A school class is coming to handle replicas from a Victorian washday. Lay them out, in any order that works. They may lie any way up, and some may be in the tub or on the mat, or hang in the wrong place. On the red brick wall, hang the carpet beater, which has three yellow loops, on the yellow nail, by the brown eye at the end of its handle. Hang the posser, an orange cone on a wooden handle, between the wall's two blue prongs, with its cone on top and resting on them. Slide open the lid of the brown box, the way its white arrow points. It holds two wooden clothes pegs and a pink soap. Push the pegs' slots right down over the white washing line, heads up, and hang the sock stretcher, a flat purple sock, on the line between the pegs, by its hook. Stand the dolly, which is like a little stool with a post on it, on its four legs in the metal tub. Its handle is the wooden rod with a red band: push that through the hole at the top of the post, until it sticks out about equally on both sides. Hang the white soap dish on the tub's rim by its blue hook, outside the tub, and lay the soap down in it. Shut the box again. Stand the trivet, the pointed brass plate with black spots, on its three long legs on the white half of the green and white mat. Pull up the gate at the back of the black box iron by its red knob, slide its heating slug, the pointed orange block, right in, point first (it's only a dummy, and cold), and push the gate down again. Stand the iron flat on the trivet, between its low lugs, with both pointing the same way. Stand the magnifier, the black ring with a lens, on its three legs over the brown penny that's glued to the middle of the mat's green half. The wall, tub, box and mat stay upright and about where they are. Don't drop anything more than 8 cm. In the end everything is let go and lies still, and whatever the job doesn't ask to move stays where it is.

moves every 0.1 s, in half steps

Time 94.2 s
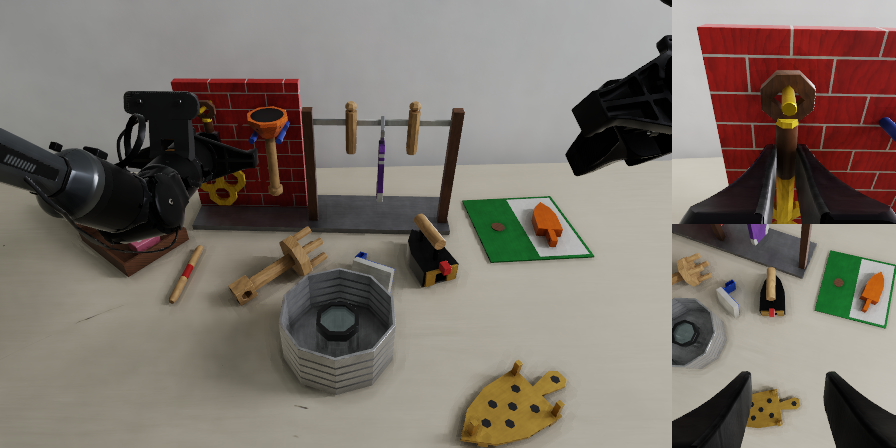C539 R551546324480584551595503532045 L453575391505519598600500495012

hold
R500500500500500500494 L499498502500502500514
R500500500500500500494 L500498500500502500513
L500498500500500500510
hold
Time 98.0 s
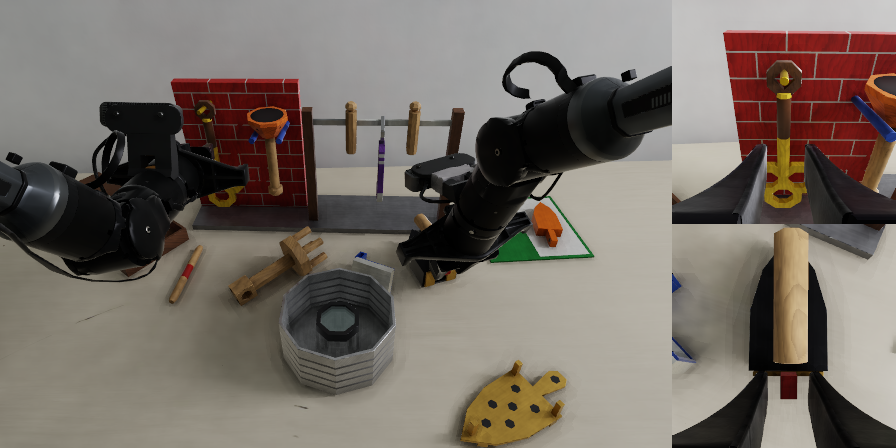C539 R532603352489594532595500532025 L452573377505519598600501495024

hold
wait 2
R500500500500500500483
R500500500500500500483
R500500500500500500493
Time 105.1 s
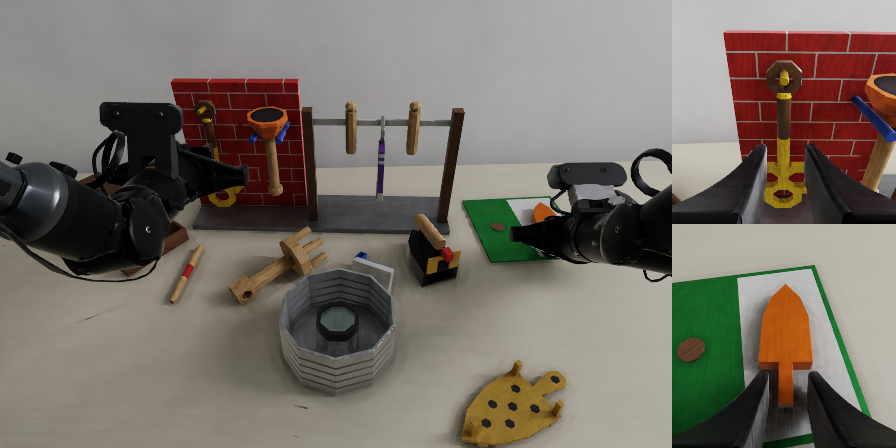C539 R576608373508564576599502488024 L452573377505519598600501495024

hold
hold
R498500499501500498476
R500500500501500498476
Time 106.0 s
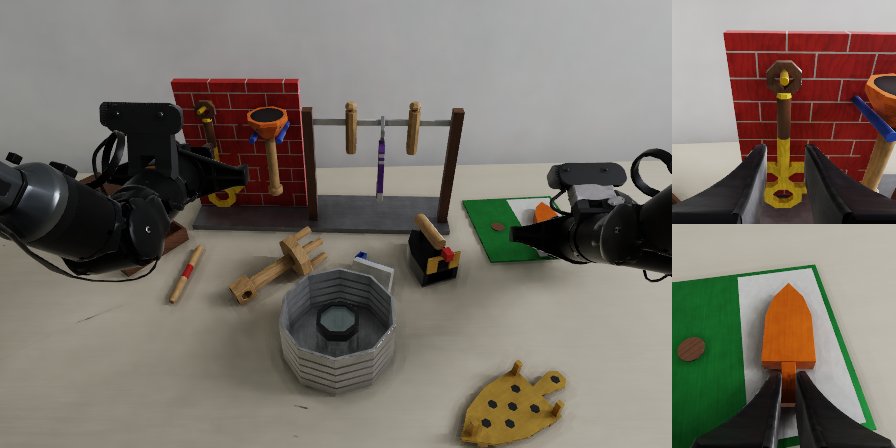C539 R576608373508564576599502488009 L452573377505519598600501495024

R492444494500498497493
R458442453499486492493
R421450415501476486493
R402472374501470486493
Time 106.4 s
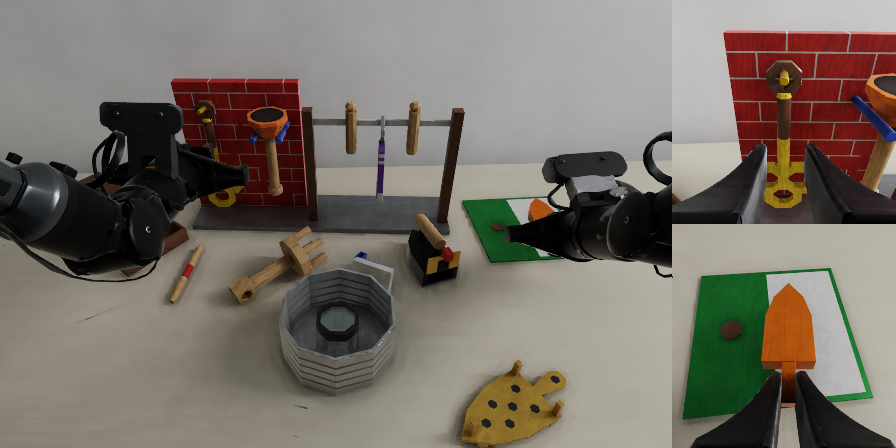C539 R569601363505566575600497496009 L452573377505519598600501495024

R402484354506470489493
R409492351509472502493
R408496356510470510493
R400512390506464512493
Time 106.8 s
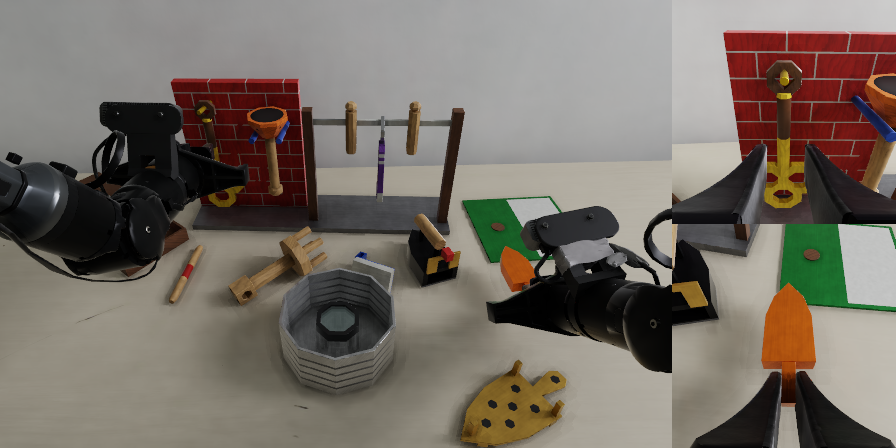C539 R556601340495566575599495511009 L452573377505519598600501495024

R392526421502460511493
R411524468501466508493
R434524495502474504493
R464512505502486501493
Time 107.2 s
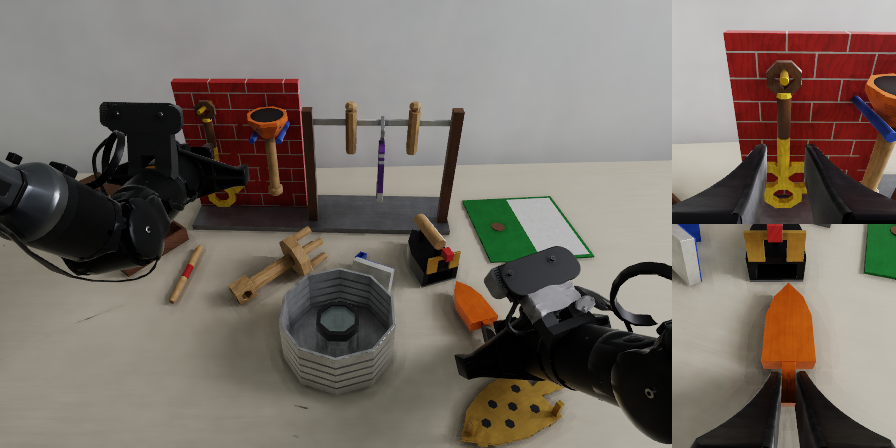C539 R541607330478566571595500530009 L452573377505519598600501495024

R480500510503494502493
R487492510505498504493
R491492508
R491492508
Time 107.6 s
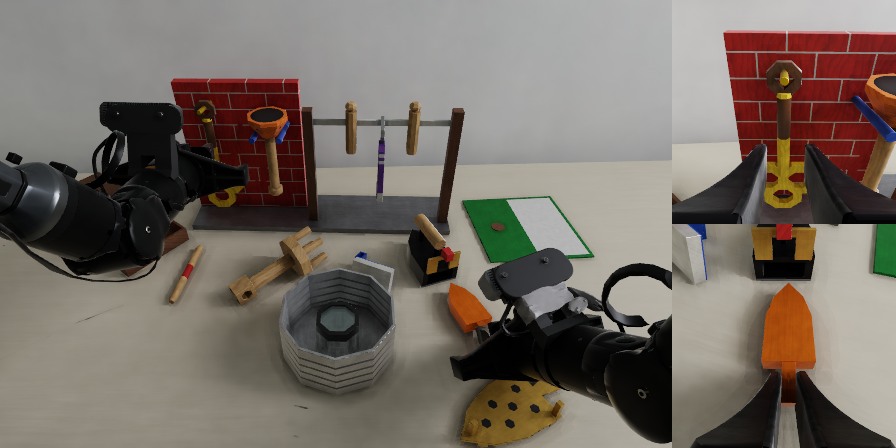C539 R540607330477566571595500531009 L452573377505519598600501495024

R491492508
R494494508
R496496505
hold
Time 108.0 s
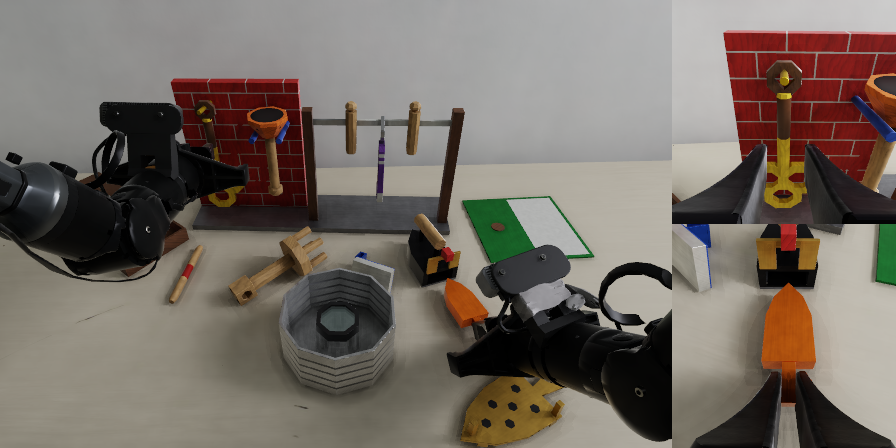C539 R539607331475565572595500532009 L452573377505519598600501495024

hold
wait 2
R498502506
R497502510
R496504515498498499493
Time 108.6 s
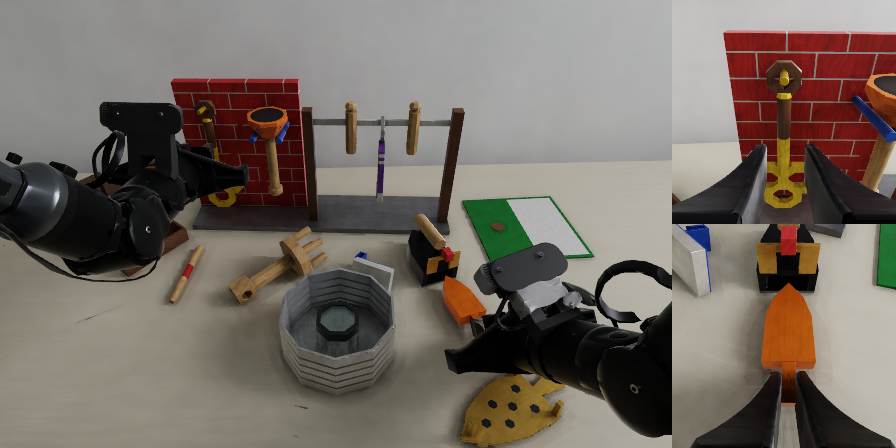C539 R539606332475564573595500532009 L452573377505519598600501495024

R498506516
R500506507
R504506501
R507506498
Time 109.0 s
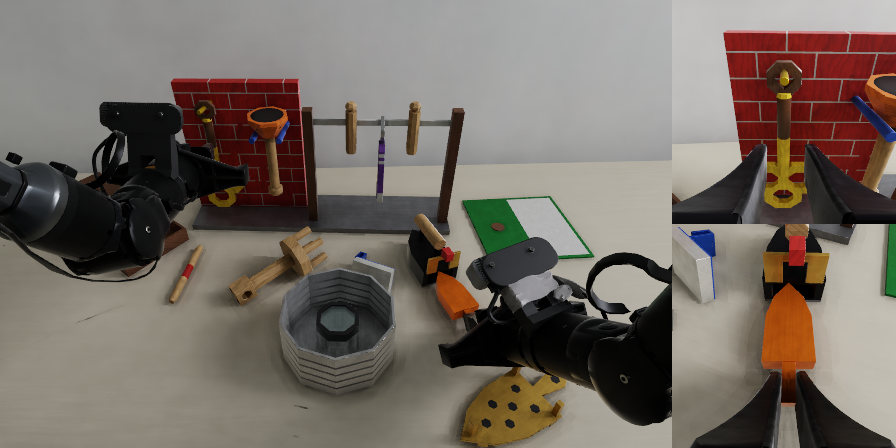C539 R537607334474564572594500534009 L452573377505519598600501495024

R507506498
R508506499
R506504499
R504502501
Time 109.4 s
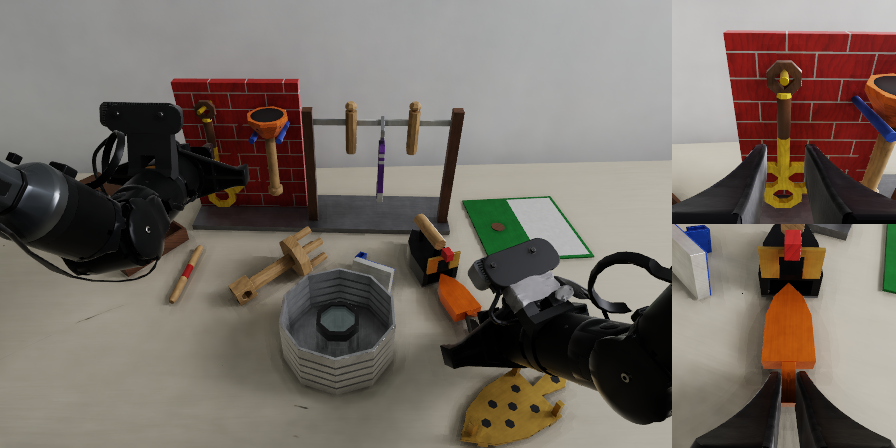C539 R538607334475565571594500533009 L452573377505519598600501495024

hold
hold
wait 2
R498500503
R498500506
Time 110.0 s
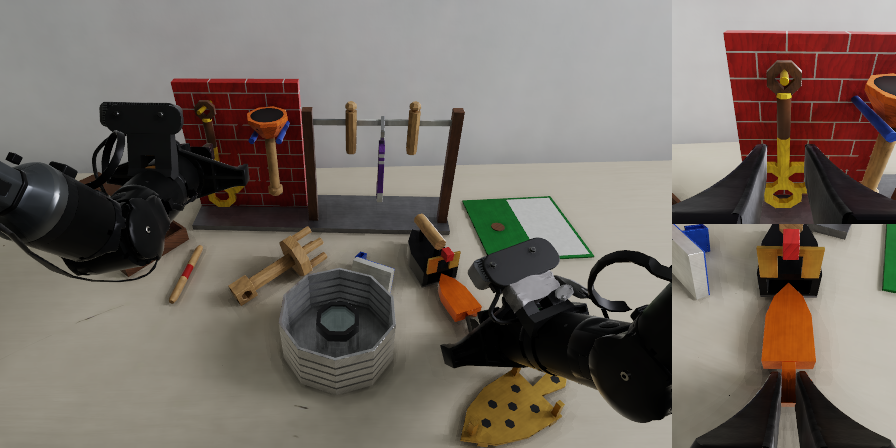C539 R538607334475565571594500533009 L452573377505519598600501495024

R496500509
R497502510500500503493
R498502506
hold
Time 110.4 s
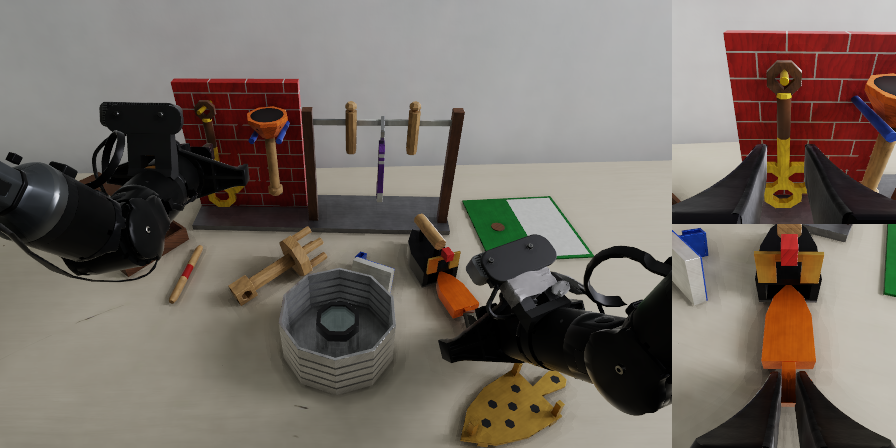C539 R538607335474565571594501533009 L452573377505519598600501495024

hold
hold
hold
hold
R493500512
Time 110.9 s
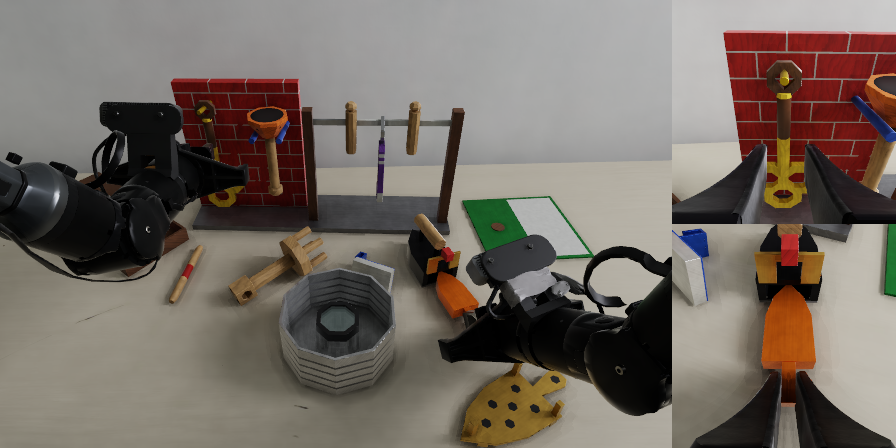C539 R538607336474565572594501533009 L452573377505519598600501495024

R489500524
R485500536
R484500538
R484500538
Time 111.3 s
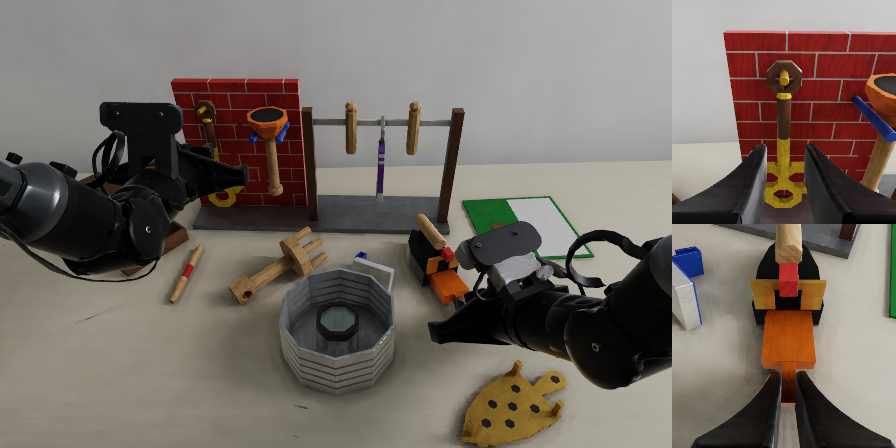C539 R536607342474564572594501533009 L452573377505519598600501495024

R484500535
R488502523
R488502519
R487502518
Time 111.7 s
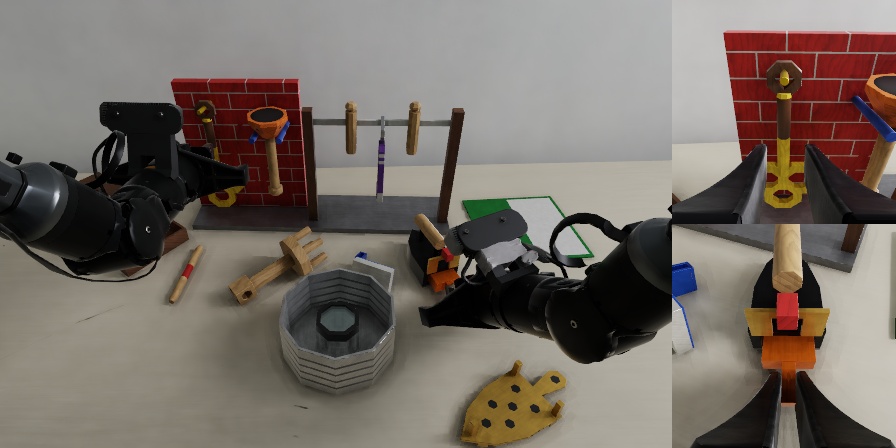C539 R534607347474564572594501533009 L452573377505519598600501495024

R487500518
R490498517
R493500510
R491500508
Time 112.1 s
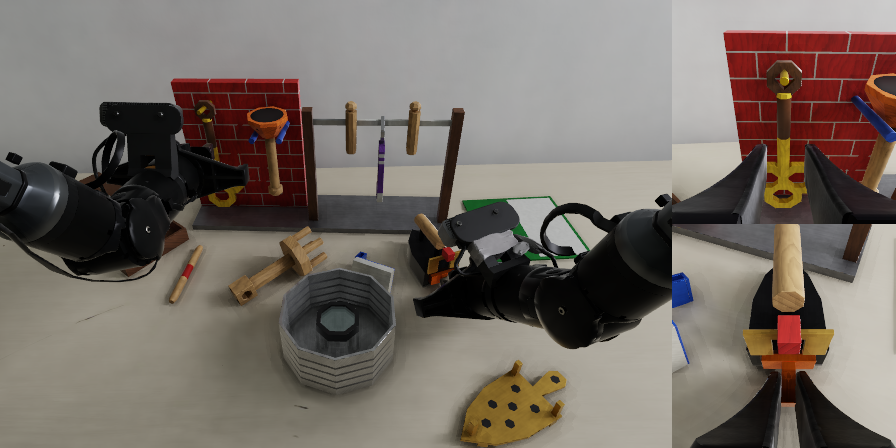C539 R533607350474565572594501533009 L452573377505519598600501495024

R490500510
R490498513
R493500510
R494500505
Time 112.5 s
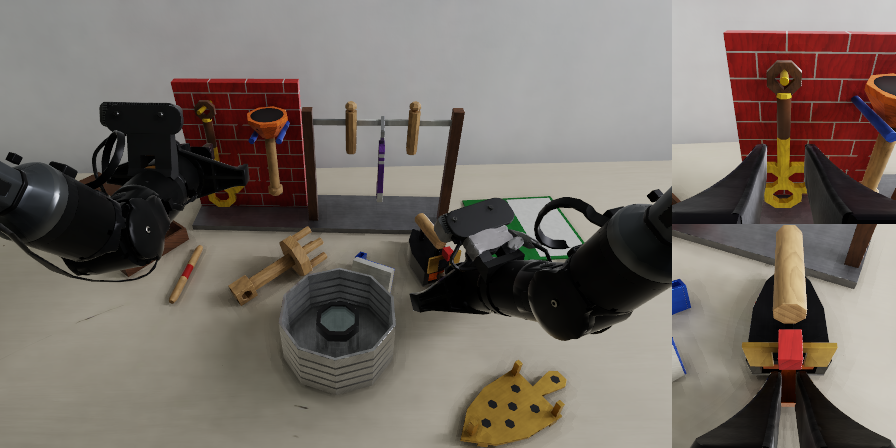C539 R533608352474565572594501533009 L452573377505519598600501495024

R494500501
R496500499
R496500499
R494500498
R496500499
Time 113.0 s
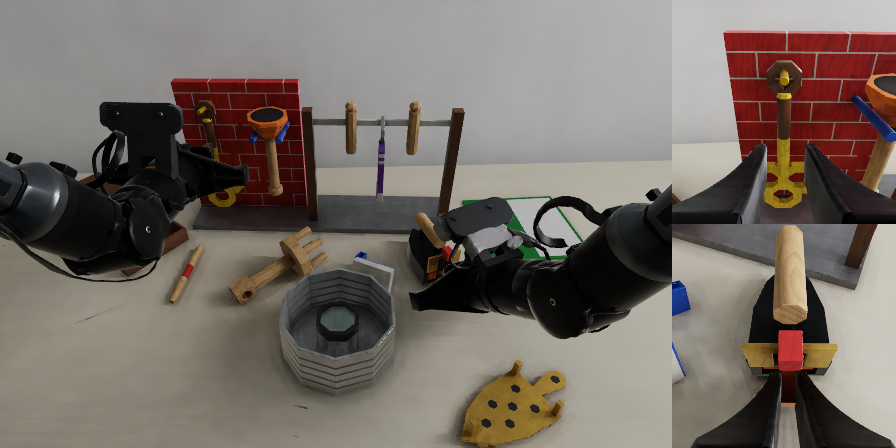C539 R533608352474565572594501533009 L452573377505519598600501495024

hold
hold
hold
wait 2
R498500499501498498514
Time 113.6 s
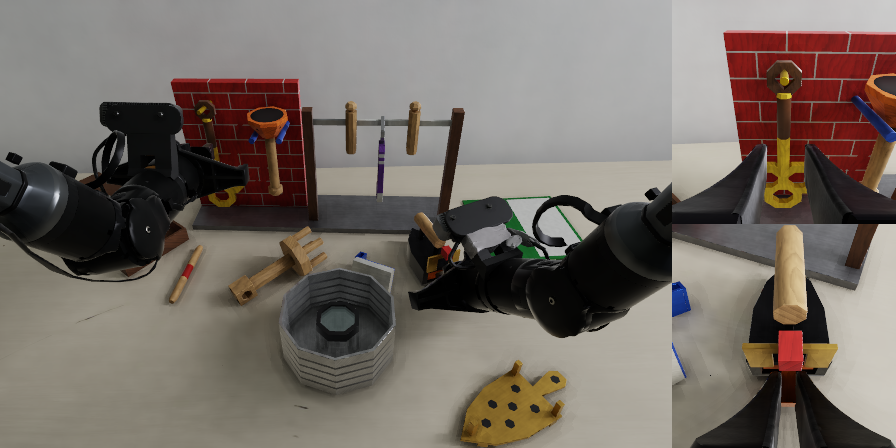C539 R532607352474565572595501533010 L452573377505519598600501495024

R498500499501498498513
R498500499501500498509
hold
R504500501
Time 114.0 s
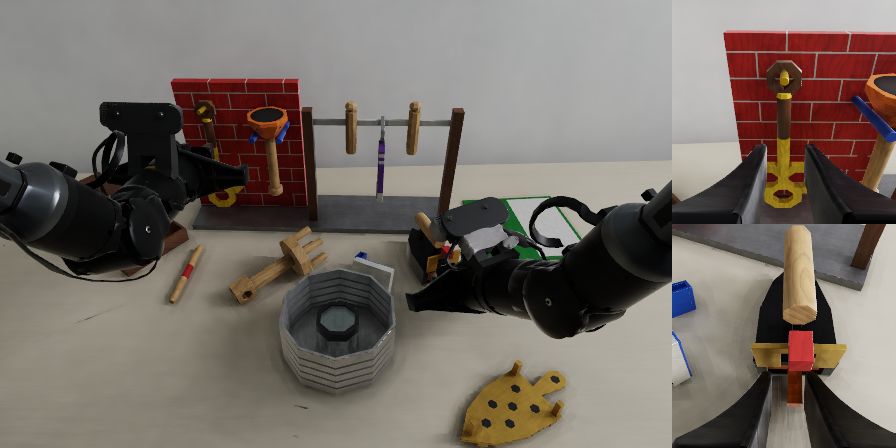C539 R531607352474565572594501534020 L452573377505519598600501495024

R504500501
R510488487
R515476474
R522458454
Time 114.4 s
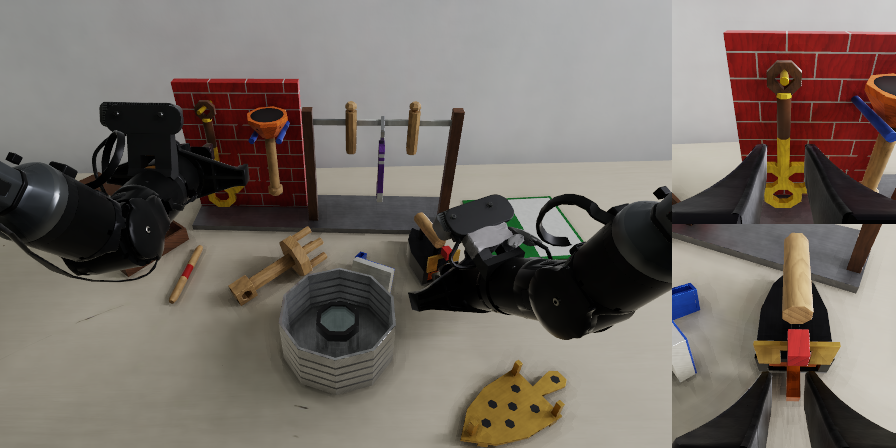C539 R532605350474564572594501533020 L452573377505519598600501495024

R526448442497502500500
R522434454
R517428470498502499500
R513440482
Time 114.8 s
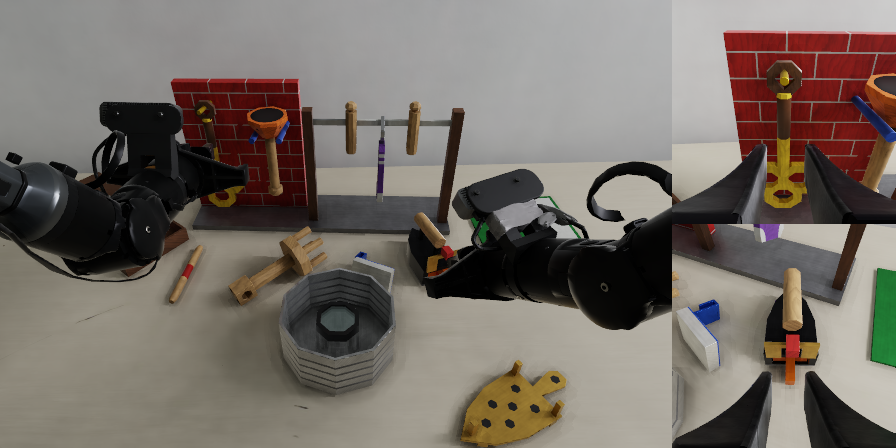C539 R534592345474563573594500533020 L452573377505519598600501495024

R511456488
R509480492
R506492495
R506498499
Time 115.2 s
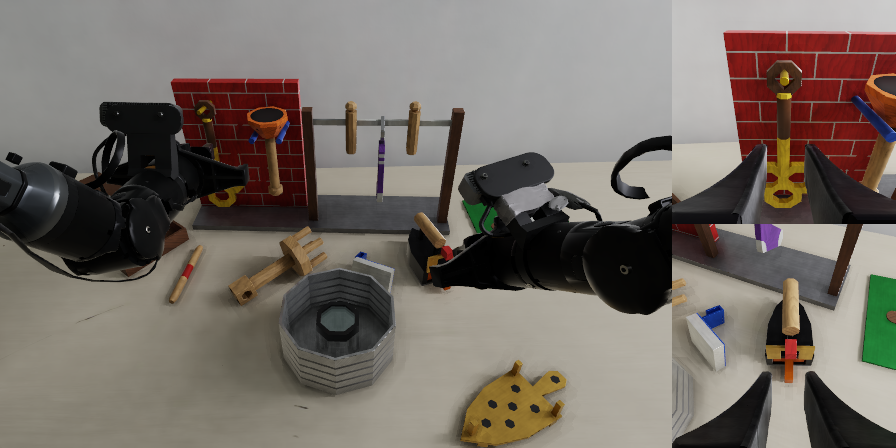C539 R535588343474564573594500533020 L452573377505519598600501495024

R504496501
R504496501
R504496501
R504498501
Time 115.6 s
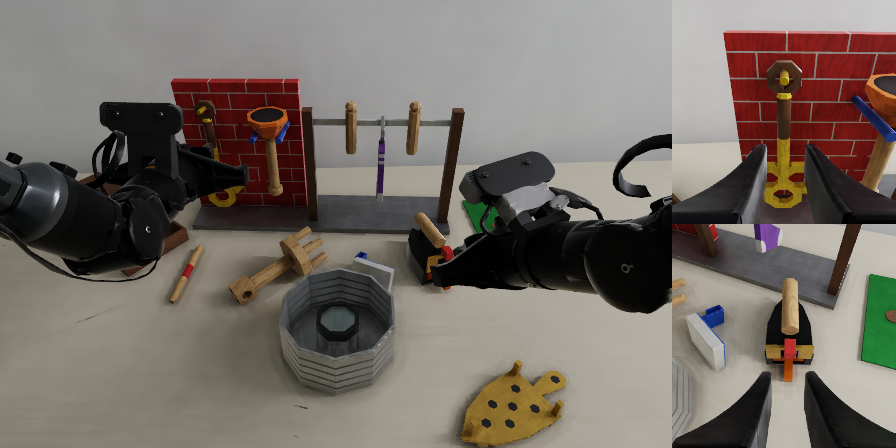C539 R535588343475564572594500533020 L452573377505519598600501495024

hold
hold
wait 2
R496510515
R494522528
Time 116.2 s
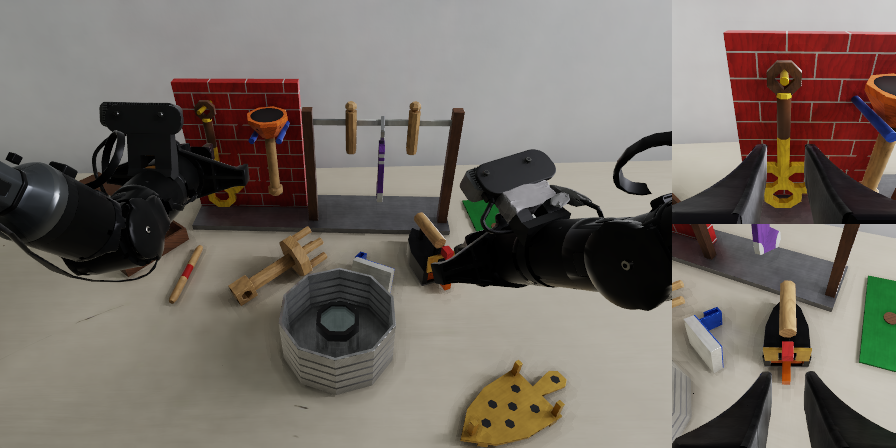C539 R535588344475564573594500533020 L452573377505519598600501495024

R488536543502500501500
R484544548
R483538545
R485532536
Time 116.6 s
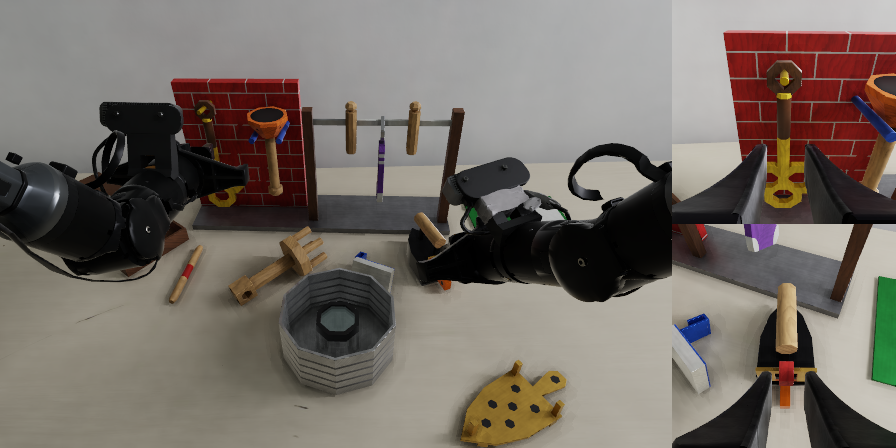C539 R533595351475564572594500533020 L452573377505519598600501495024

R492520521
R496512509
R498506503
R498504503
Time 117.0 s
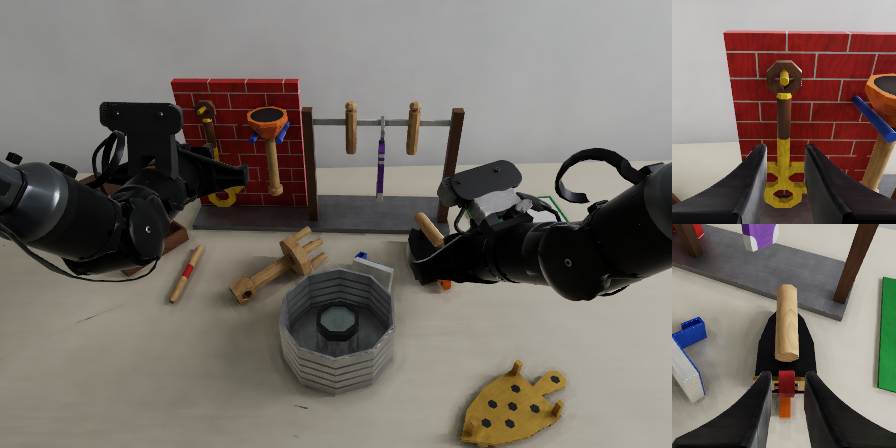C539 R533596353475564573594500533020 L452573377505519598600501495024

R498504503
R498504503
R499504502
hold
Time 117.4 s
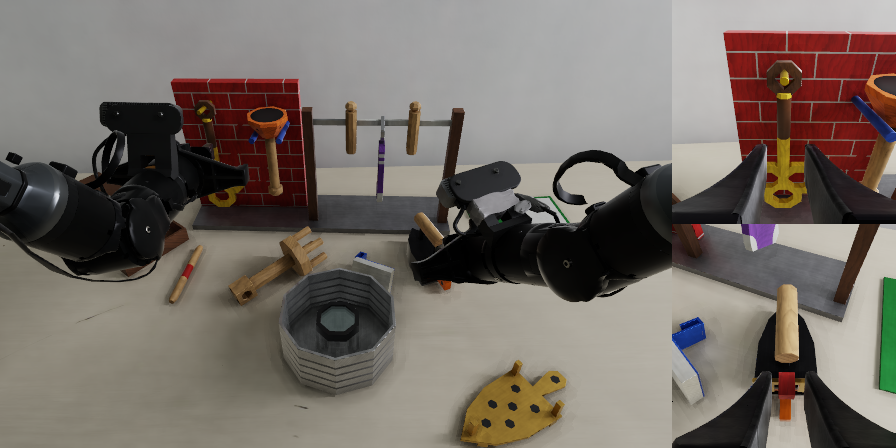C539 R532597353474564573594500533020 L452573377505519598600501495024

hold
hold
hold
R498500499500500500488
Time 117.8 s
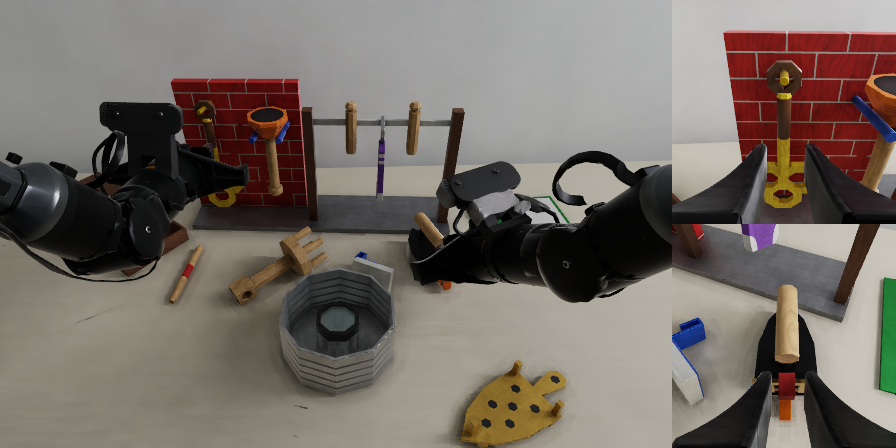C539 R532597353474563573594500533020 L452573377505519598600501495024

R498500499500500500488
R498500499500500500495
hold
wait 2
R502510501
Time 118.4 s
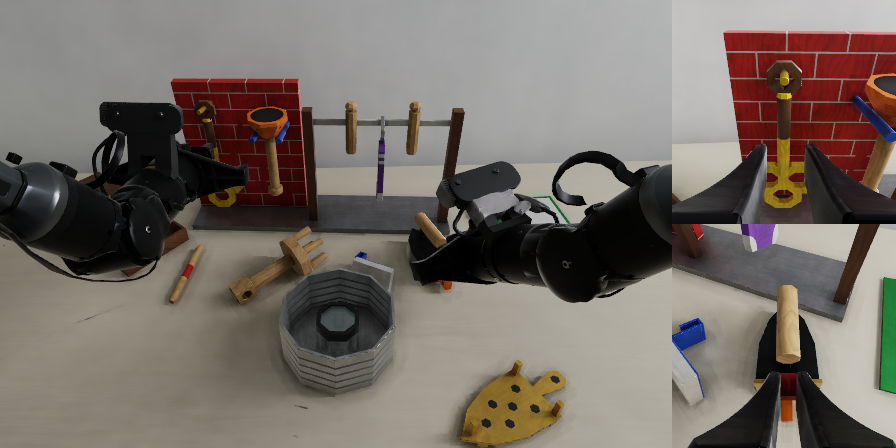C539 R532597353474563573595501533010 L452573377505519598600501495024

R502518501
R502516501
R500516500
R500518500
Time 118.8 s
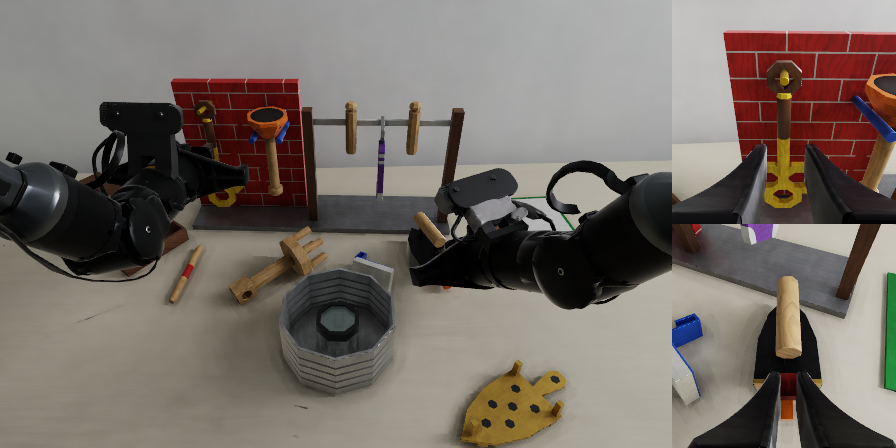C539 R532599354474563573594500533010 L452573377505519598600501495024

R501520498
R501514498
R501514498
R501516498
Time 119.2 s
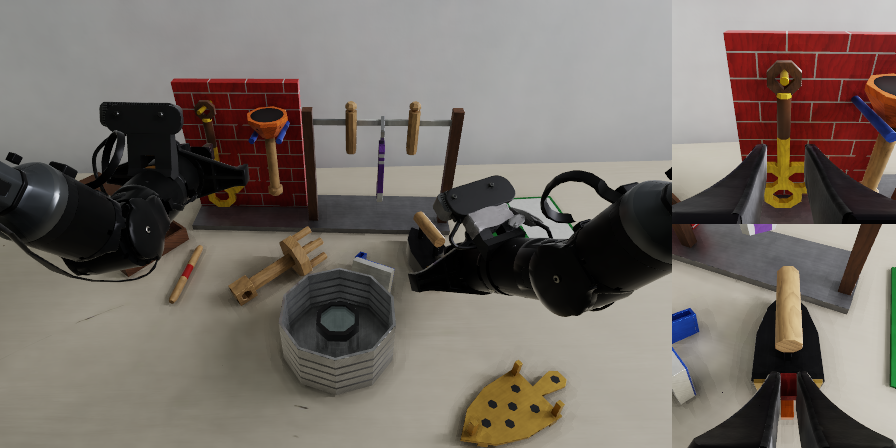C539 R532602354474563573594500533010 L452573377505519598600501495024

R500516497
R502510497
R502506497
R501506496
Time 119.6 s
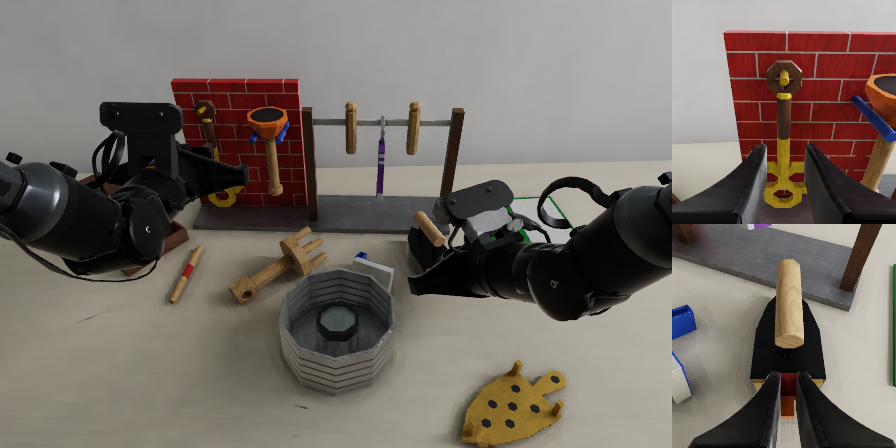C539 R532603354474563573594500533010 L452573377505519598600501495024

R501504496
R501504496
R501504496
R501504496
R501504496
R501504496
R502504497
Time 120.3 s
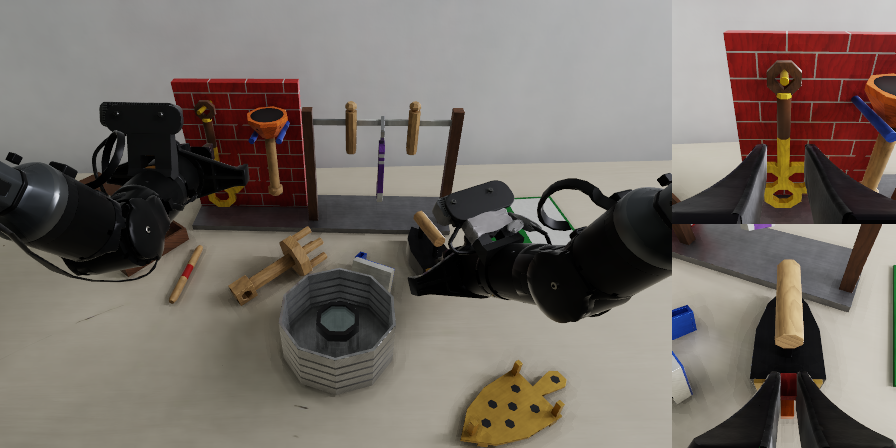C539 R532603354474563574594500533010 L452573377505519598600501495024

R502504497
R501504496
R501504496
R500504497
R501504498
R501504498
R501504498
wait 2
R501502498498500499515 L500500500500500500540
R501502498498500499515 L500500500500500500540
R500502500498500499508 L500500500500500500540
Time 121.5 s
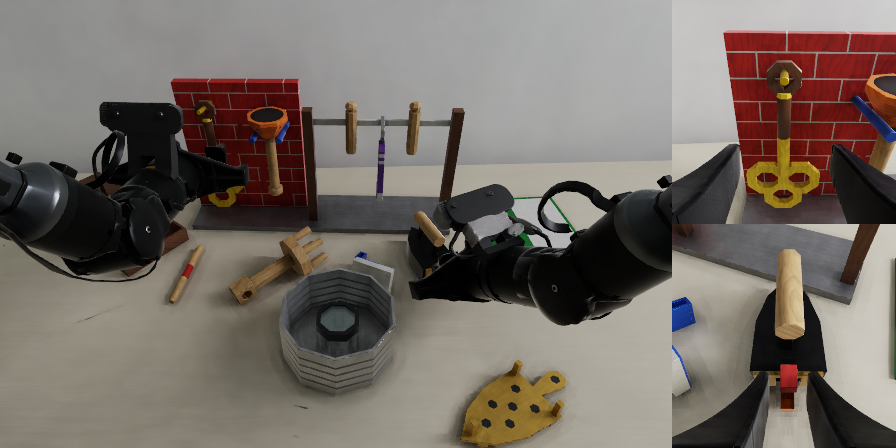C539 R532604353475564572594500533023 L452573377505519598600501495064

R499494504 L500500500500500500536
R498492506 L500500500500500500523
R498492506 L500500500500500500508
R498492506
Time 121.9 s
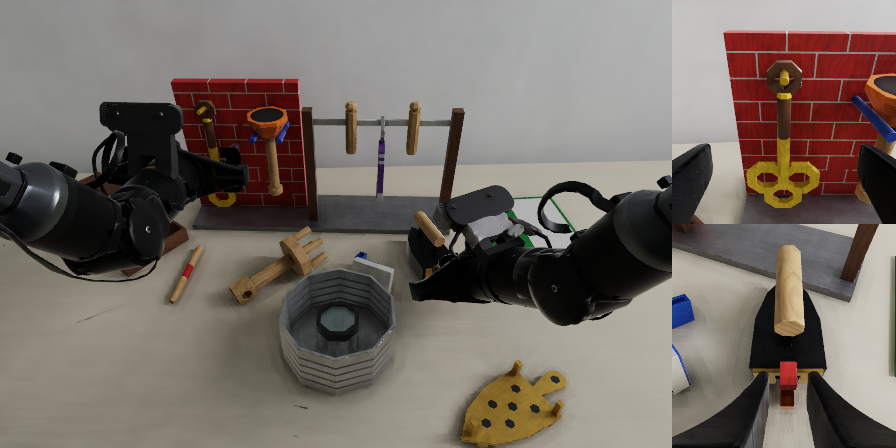C539 R533604353475565572594500533023 L452573377505519598600501495093

R498492506
R496492505
R502482491 L522500487497508500500
R506472479 L546500475495516504500
R519454464502502501500 L586504452487532510500
R531446453 L618510433482544514500
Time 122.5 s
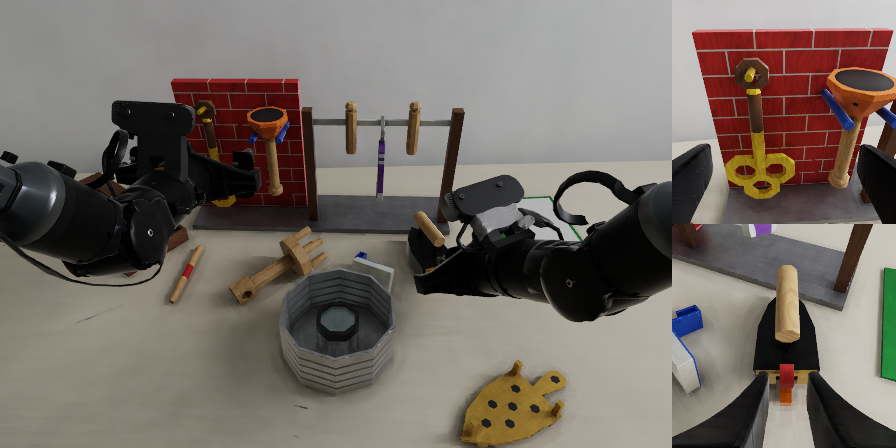C539 R533599351475563574595500533023 L458572374511521597599502489093

R556428459497510500500 L638518416476552522500
R579416472496518499500 L645524407474556528500
R592410474494524498500 L644532398473560532500
R595410467491524498500 L639538395472560537500
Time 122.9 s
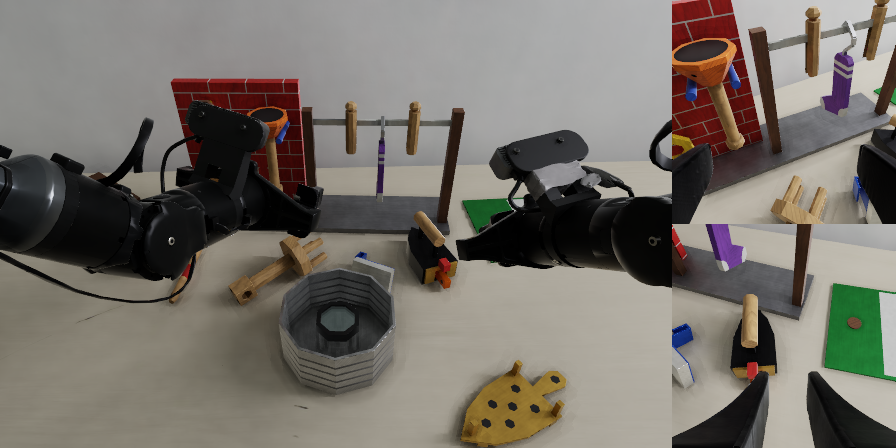C539 R543584347480563575597500525023 L481574360536536586591509459093

R595414454491524498500 L635542391470558537500
R593416447491524498500 L635538391470558540500
R590418437493524500500 L630536390468554539500
R586420429493524500500 L627536388466552539500
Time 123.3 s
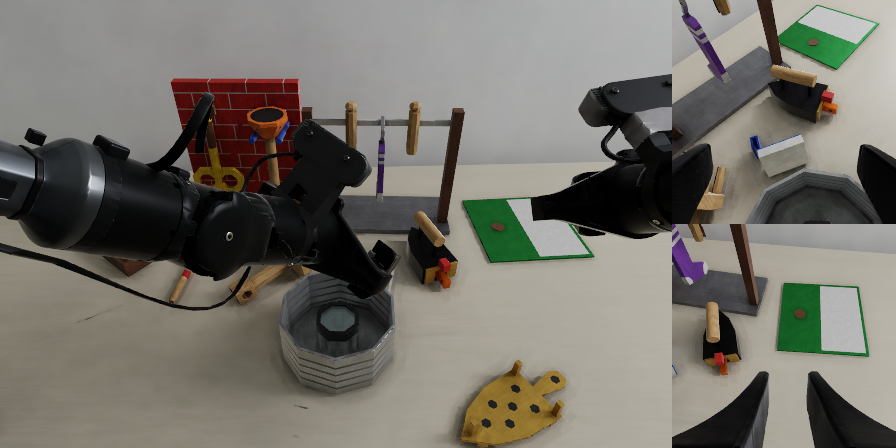C539 R560567338492566575599501510023 L507580339552561560566515427093

R581424419493524500500 L624542385462544541500
R577428411494524501500 L618552383456536545500
R570436400494524501500 L607558381451522545500
R562442394493524502500 L600558380449512547500
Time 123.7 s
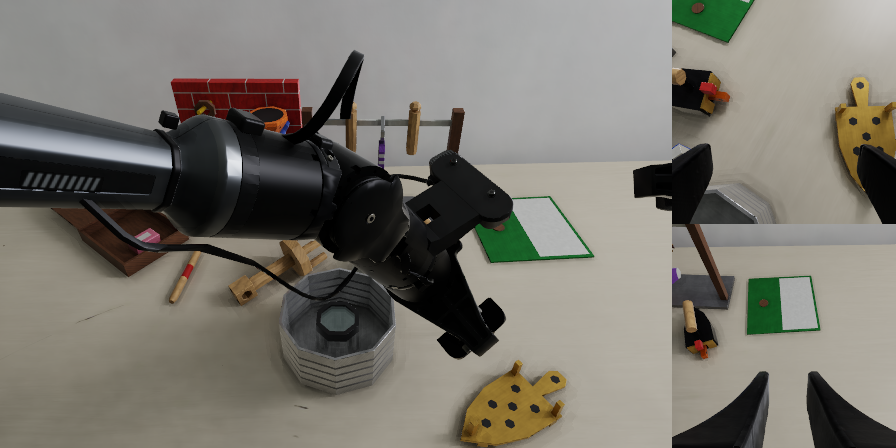C539 R572554323502567574600501497023 L529586320546583532547508412093

R547456405493520502500 L579554395453498542500
R536468419494516501500 L559552409461490538500
R525480441496512502500 L528554446474490531500
R517486455497508500500 L511554476485492524500
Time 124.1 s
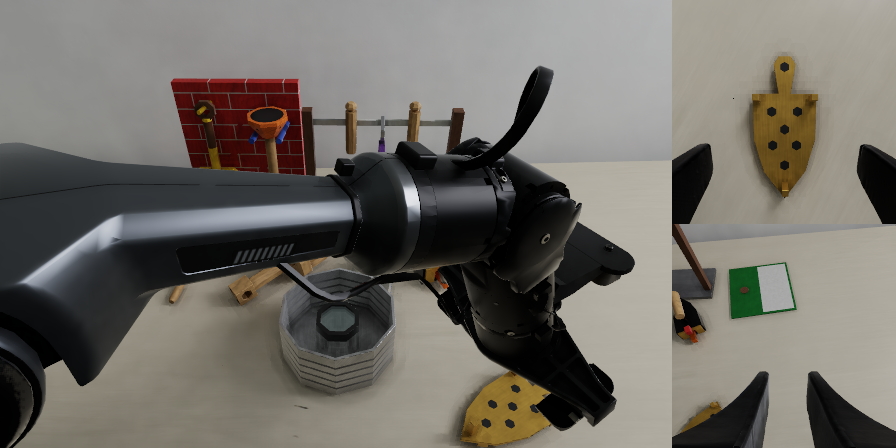C539 R577549310507569572599502488023 L540593306530594515548499412093

R509492474 L498540493492496517500
R507496488 L493524502497496510500
R505496496 L494512505498498506500
R506496499 L495508506
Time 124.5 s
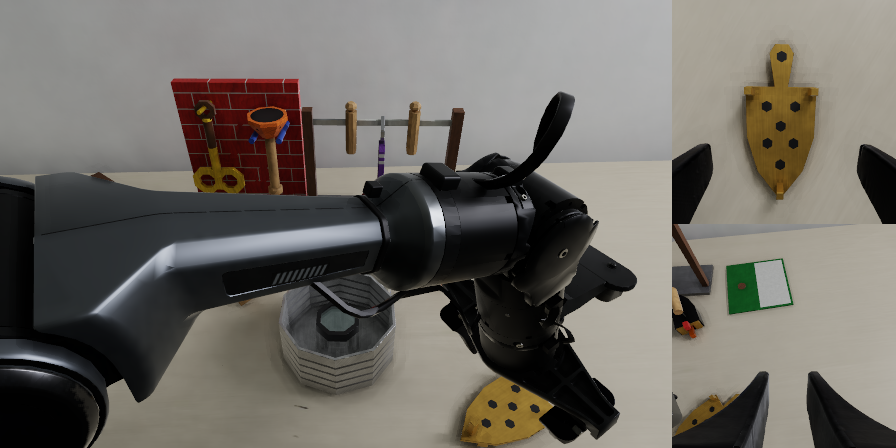C539 R578548308508570571599502488023 L540596306526596513549499413093

R503496500 L494508505
R503496500 L493510502
L496508502
L496506502
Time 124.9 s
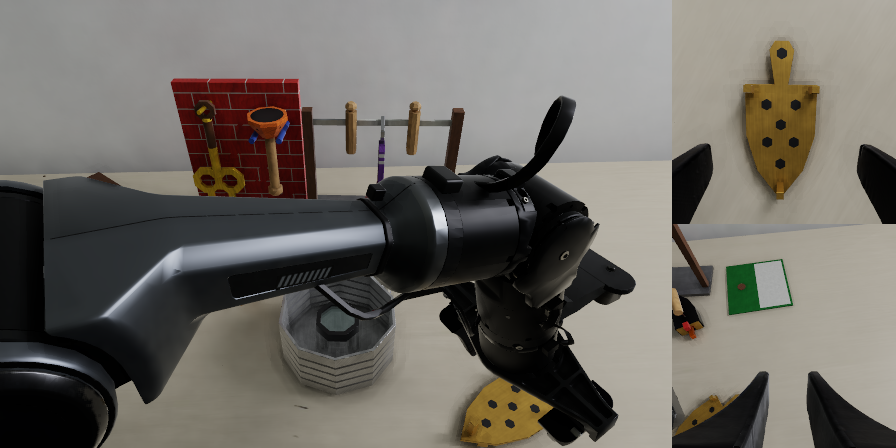C539 R578548308508570571599502488023 L540597305525596513549499413093

hold
hold
hold
L499518504499500504486
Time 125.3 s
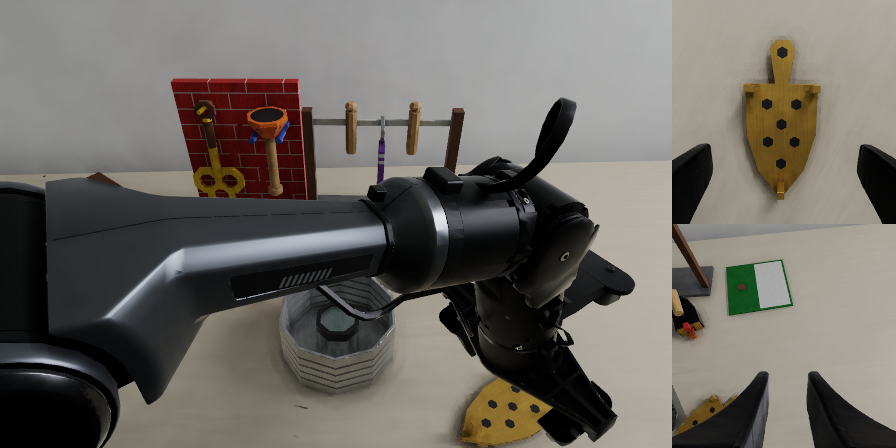C539 R578548308508570571599502487023 L540597305524596513549499413093

L500536507494500508486
L503556510493500512492
L504568508492500514500
L505560504493500512500
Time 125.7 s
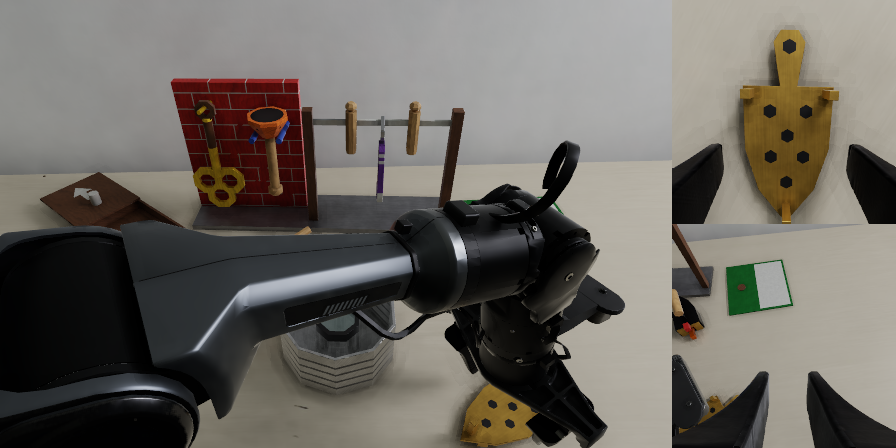C539 R578548308508570571599502487023 L540606307518598510549500413079

L504546501493500510500
L504524501496500505500
L503508500
hold
